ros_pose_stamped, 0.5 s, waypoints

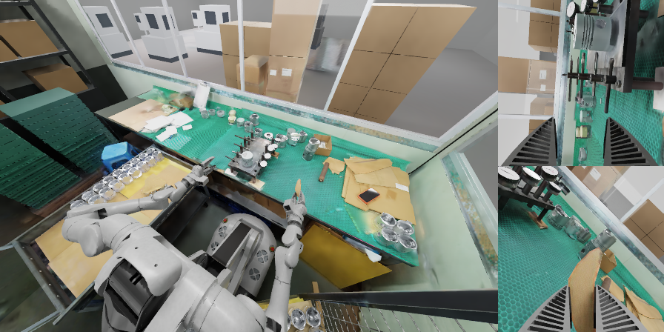R 629 -250 332, 95 14 -27, 29 -68 68, 31. L 548 351 383, 99 -3 -16, -16 -8 -98, 65. Camera 65 -213 1157, 56 32 -76, 49 -87 0
right_pose: {position: {x: 0.6292, y: -0.2504, z: 0.3315}, orientation: {x: 0.713, y: 0.353, z: 0.576, w: 0.189}}
right_gripper: {position: 0.0306}
left_pose: {position: {x: 0.5482, y: 0.3507, z: 0.3826}, orientation: {x: -0.554, y: 0.524, z: -0.483, w: 0.431}}
left_gripper: {position: 0.0650}

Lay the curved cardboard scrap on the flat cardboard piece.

right_pose: {position: {x: 0.5969, y: -0.1669, z: 0.3751}, orientation: {x: 0.500, y: 0.595, z: 0.587, w: 0.226}}
right_gripper: {position: 0.0201}
left_pose: {position: {x: 0.5532, y: 0.2044, z: 0.4044}, orientation: {x: -0.447, y: 0.611, z: -0.556, w: 0.342}}
left_gripper: {position: 0.0663}
